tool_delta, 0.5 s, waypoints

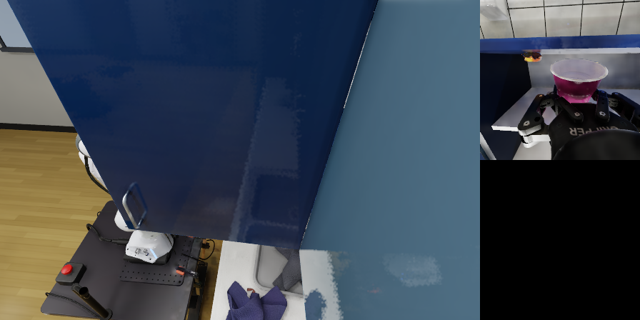R 208 383 574, 99 1 -16, 16 1 99, 74. Camera 1111, 0 65 76, 100 0 0

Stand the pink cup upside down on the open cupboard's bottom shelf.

R502501599500498502499
